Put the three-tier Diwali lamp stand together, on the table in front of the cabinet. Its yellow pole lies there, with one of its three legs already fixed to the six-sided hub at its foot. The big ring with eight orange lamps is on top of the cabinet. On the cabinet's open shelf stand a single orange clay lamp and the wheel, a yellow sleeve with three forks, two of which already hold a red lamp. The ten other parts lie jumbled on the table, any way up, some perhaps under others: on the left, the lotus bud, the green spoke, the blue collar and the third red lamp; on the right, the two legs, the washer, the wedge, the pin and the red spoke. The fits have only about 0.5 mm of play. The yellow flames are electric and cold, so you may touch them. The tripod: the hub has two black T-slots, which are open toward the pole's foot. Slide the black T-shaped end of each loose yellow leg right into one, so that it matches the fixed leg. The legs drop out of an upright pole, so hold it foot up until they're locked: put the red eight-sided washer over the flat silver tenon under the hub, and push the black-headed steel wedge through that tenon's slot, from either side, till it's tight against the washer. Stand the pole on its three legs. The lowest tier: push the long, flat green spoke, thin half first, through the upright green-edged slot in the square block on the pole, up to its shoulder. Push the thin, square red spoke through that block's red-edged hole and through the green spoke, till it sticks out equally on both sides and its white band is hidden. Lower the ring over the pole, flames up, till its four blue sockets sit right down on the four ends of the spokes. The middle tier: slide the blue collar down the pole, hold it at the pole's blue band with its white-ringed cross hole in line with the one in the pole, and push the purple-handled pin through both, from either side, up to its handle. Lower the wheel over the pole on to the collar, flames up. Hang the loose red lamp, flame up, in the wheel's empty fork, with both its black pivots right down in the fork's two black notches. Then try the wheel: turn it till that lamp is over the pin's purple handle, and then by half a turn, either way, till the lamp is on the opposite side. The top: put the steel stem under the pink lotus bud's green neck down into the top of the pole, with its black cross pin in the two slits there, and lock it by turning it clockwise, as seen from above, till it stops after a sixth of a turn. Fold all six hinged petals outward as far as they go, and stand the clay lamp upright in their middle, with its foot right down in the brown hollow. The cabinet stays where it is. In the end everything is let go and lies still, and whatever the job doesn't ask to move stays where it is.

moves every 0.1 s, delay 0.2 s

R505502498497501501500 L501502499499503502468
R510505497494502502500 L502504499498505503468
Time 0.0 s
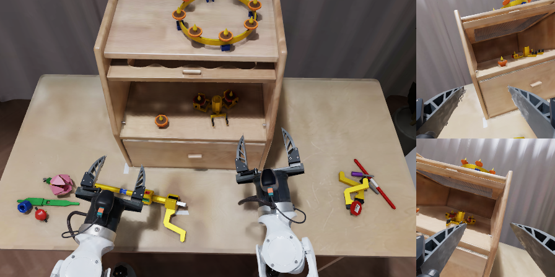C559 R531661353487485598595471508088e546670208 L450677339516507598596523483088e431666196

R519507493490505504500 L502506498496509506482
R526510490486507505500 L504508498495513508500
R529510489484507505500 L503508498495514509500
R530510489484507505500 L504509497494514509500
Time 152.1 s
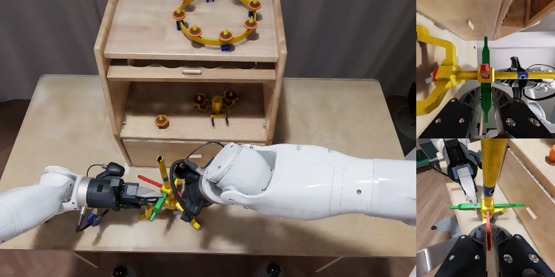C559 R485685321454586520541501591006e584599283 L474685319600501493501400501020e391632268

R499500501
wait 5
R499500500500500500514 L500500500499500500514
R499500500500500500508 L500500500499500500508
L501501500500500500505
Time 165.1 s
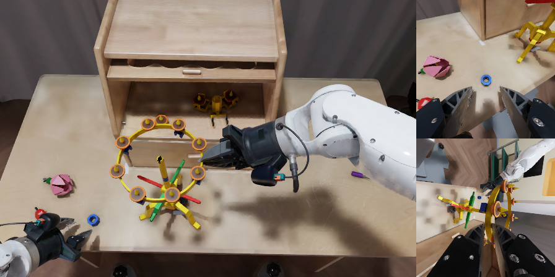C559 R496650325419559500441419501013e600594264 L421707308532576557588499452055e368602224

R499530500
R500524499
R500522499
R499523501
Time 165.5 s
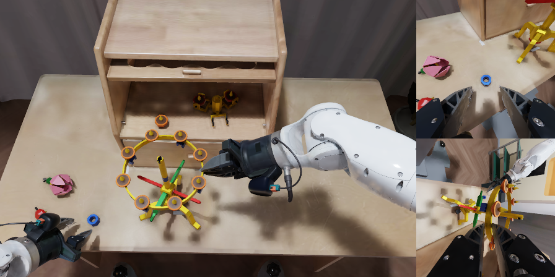C559 R496661325419559500441419502013e600598266 L421707308532576557588499452055e368602224

R499524499
R500515499
R500512500
R499511501
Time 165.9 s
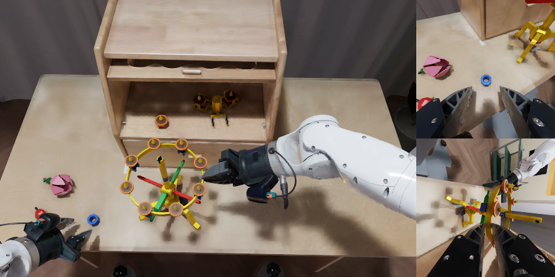C559 R496669325419559500441419502013e598601268 L421707308532576557588499452055e368602224

R499511500
R500509500
R500508500
R499508500
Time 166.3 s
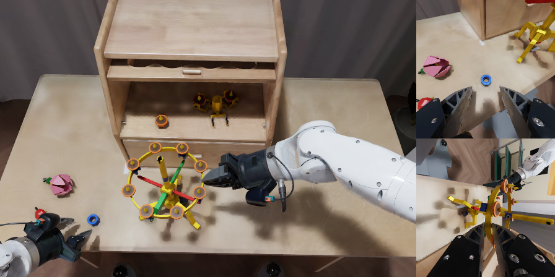C559 R496674325419559500441419502013e598602269 L421707308532576557588499452055e368602224

R499508500
R500508500
R500505500
hold
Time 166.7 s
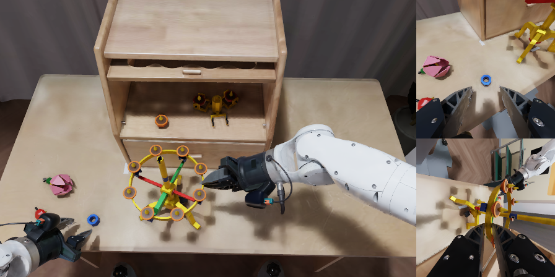C559 R496677325419559500441419502013e597603269 L421707308532576557588499452055e368602224

hold
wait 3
R500502501
R500504501501500500490
R501505501
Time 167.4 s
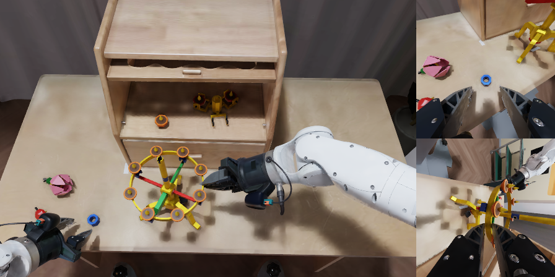C559 R496678325419559500441419502013e597604270 L421707308532576557588499452055e368602224

R500505500
R500503500
hold
hold
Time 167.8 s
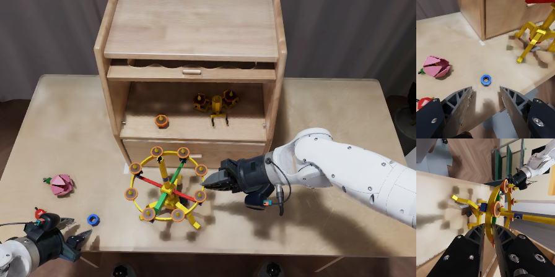C559 R496680325419559500441419502013e597605270 L421707308532576557588499452055e368602224

hold
R500501500
R500502499
R500504499
R500504500
R500506500
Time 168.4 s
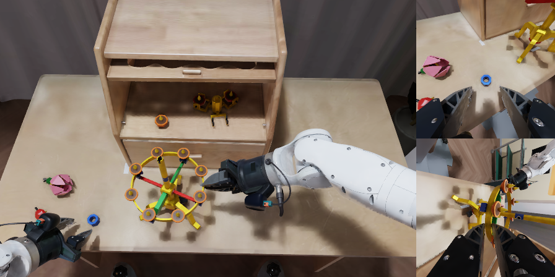C559 R496680325419559500441419502013e597605270 L421707308532576557588499452055e368602224

R499507500
R499507500
R500506500
R500504500
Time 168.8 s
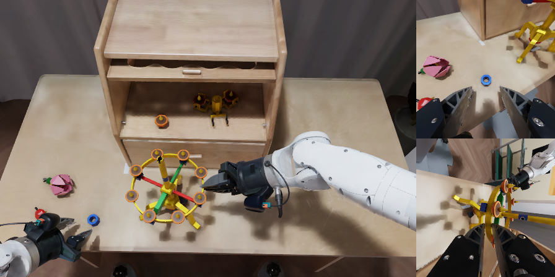C559 R496683325419559500441419502013e596606271 L421707308532576557588499452055e368602224

hold
hold
hold
R500501500500500500514
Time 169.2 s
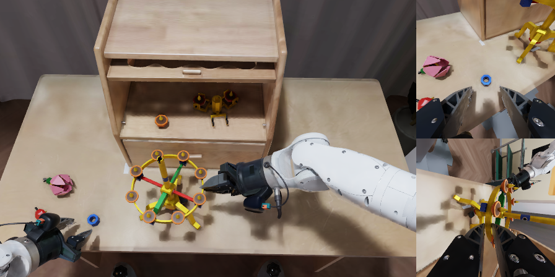C559 R496684325419558500442419502013e596606271 L421707308532576557588499452055e368602224

R500501500500500500508
R501501499500500500505
R500500500
hold
hold
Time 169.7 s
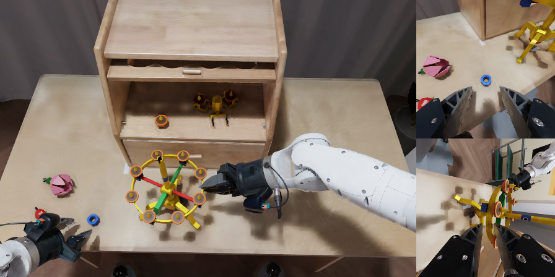C559 R496684325419558500442419502021e596606271 L421707308532576557588499452055e368602224

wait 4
R503498500
R505496500
R511492500
R515489499
R516488500
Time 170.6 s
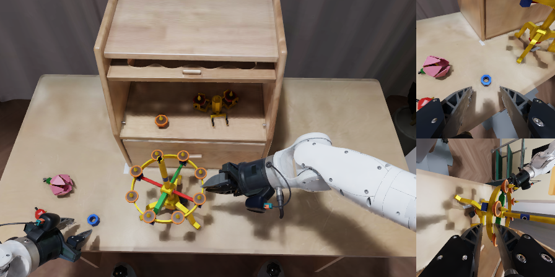C559 R497683325419558500442419502021e597606270 L421707308532576557588499452055e368602224

R516487500
R512490500
R508494501
R503497500
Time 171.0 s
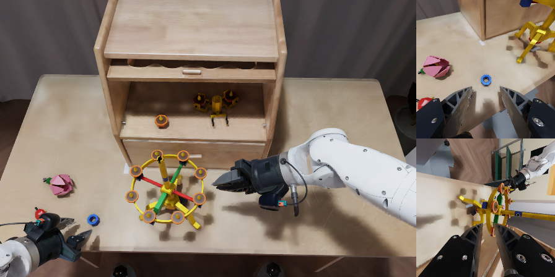C559 R504679325419558500442419502021e599604266 L421707308532576557588499452055e368602224

R501498501
hold
hold
L501503502500500500485
L502505504500500500485
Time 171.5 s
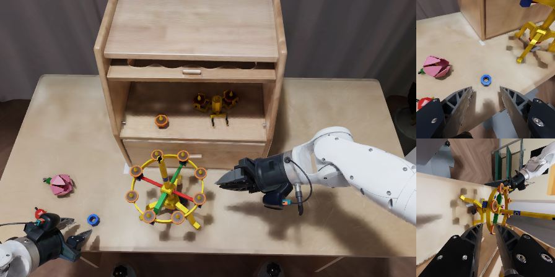C559 R505678325419558500442419502021e600604265 L421707308532576557588499452055e368603225

L504511507500499500492
L505515510
L503511506
L501509505
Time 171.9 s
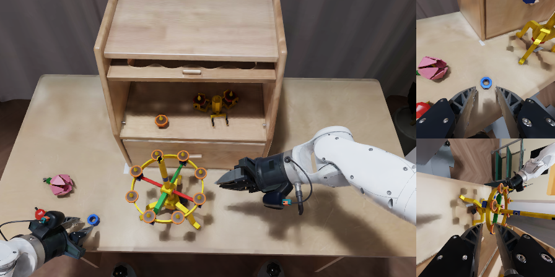C559 R505677325419558500442419502021e600604265 L422710311532576557588499453040e368605228

L502509505
L503509505
L501506503
L500505502
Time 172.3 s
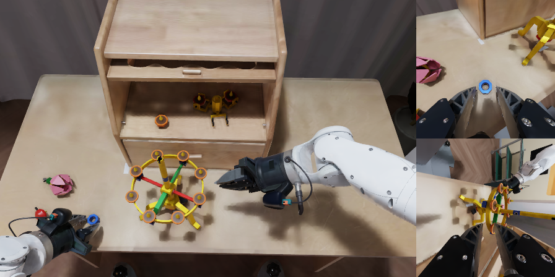C559 R505677325419558500442419502021e600604265 L424713314532576557588499453040e369608233

L501506503
L501507504
L501505503
L500504502
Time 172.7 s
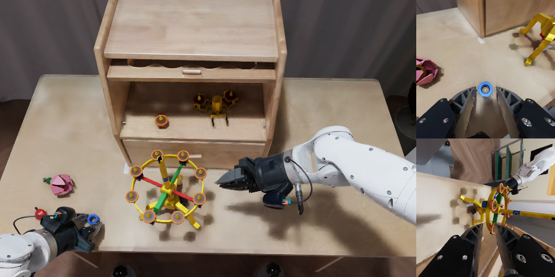C559 R505677325419558500442419502021e600604265 L425715315532576557588499453040e369610235

L500505502
L500503501
hold
hold
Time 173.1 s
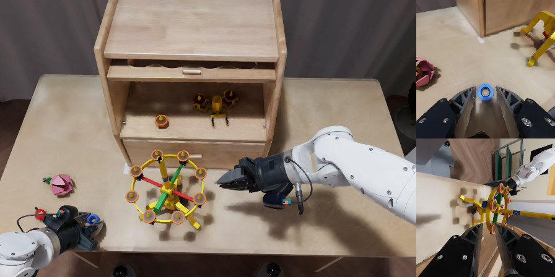C559 R505677325419558500442419502021e600604265 L425717316532576557588499453040e370611237

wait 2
L499501499499500501460
L499501499499500501460
L501499500500500500475
L501499500500501500474
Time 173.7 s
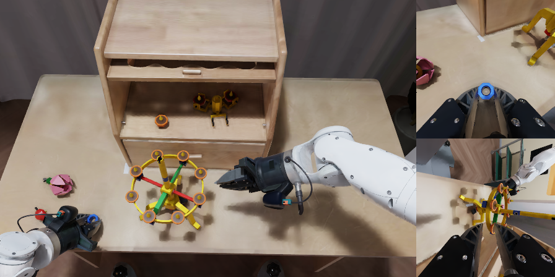C559 R505677325419558500442419502021e600604265 L425717316531576557588499453027e370611237

L500500501500501500474
hold
hold
hold
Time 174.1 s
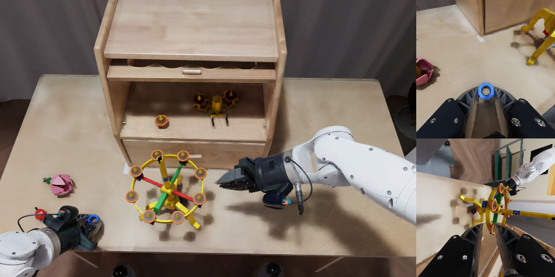C559 R505677325419558500442419502021e600604265 L425717316531576556588499453027e370611237

hold
R505502501501498498514 L500495500
R510503502501496496514 L500491500
R518505505501492492508 L503481500
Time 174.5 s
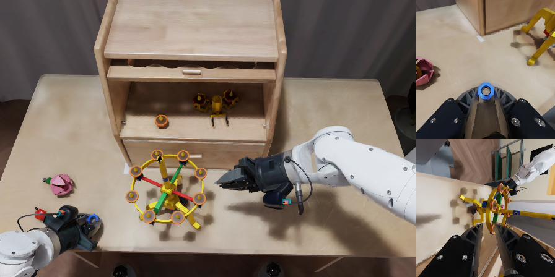C559 R506678325419559500441419501024e600603265 L425717316531576556588499452027e370611236

R525508507502488488500 L507474499500502500490
R525507509503489489500 L514469499501505499490
R521506508502491490500 L519468498501508499490
R518505506502493492500e490485514 L518472498500507500490
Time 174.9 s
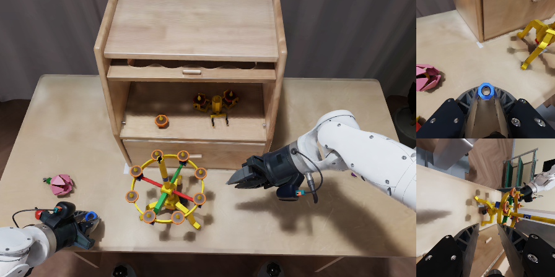C559 R514681326429569491431428491035e598602268 L426709316532577555587499450027e369608233

R517505506502492492500e486475517 L516471500501507500490
R522508505501492490500 L516467499501509499490
R522508506501492490500 L515465500500509500490
R513505503501495494500 L509479501501505500490
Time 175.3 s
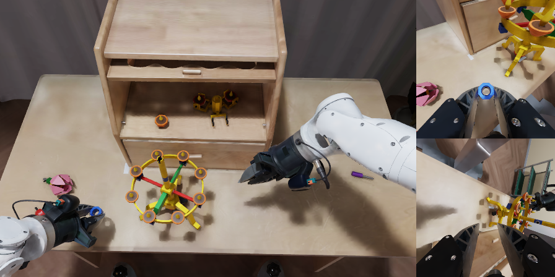C559 R522683328439578485425437479035e594596273 L433697315539577551580499441027e368604229

R512504503501495494500 L508478502501505499490
R517506503501493492500e485486512 L507471500500507500490
R520507505501492491500e483485513 L508463505501508500490
R514505503501495494500 L505478503501505500490
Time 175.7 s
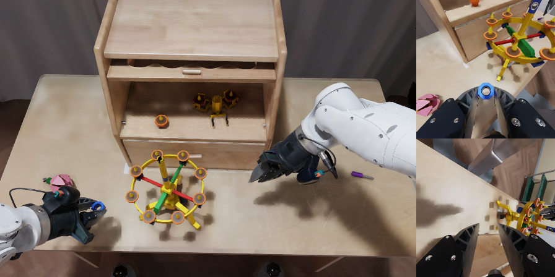C559 R528685330449584481421446471035e589591278 L437687315544577547574499433027e368603226

R513505504501495494500 L505477504501504500490
R517506504501492492500 L508470503500506500490
R519506505501492491500e480486512 L509463507501507500490
R512505502501496495500e481485510 L505478504501505499490
